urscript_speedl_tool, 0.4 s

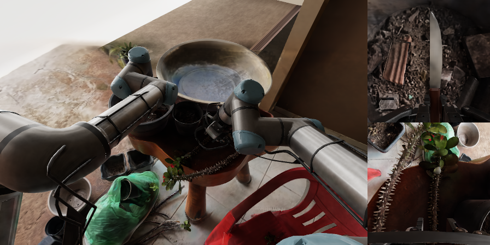R 113 653 468, -22 95 21, -69 -30 66, 39. L -154 704 661, 2 100 8, 13 -8 99, 17. Camera 788, 0 77 63, 100 0 0

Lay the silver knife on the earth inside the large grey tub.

speedl(in_tool([0.000, 0.002, 0.012, 0.00, 0.00, 0.00]), a=5) # right
rq_move(143) # right
speedl(in_tool([0.000, 0.000, 0.001, 0.00, 0.00, 0.00]), a=5) # left
rq_move(162) # left
